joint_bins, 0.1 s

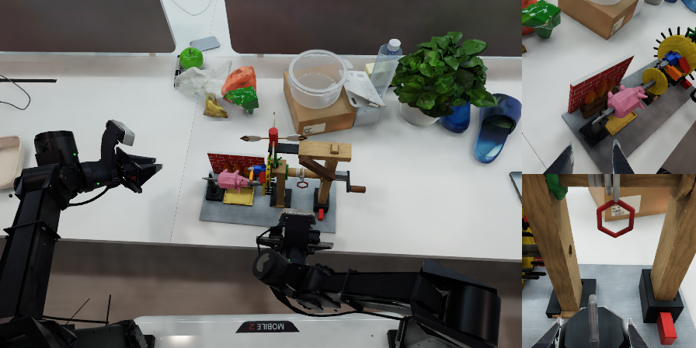R joints 66 94 38 11 65 44, 274 -68 103, 94 -10 -33, -11 -99 -3, 39. L joints 13 81 71 -46 54 35, 352 236 244, 49 -71 -51, -70 -66 26, 25. Camera -20 -14 863, 48 3 -88, -2 -100 -4

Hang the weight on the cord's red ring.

123 130 128 138 125 120 0 128 128 128 128 128 128 76
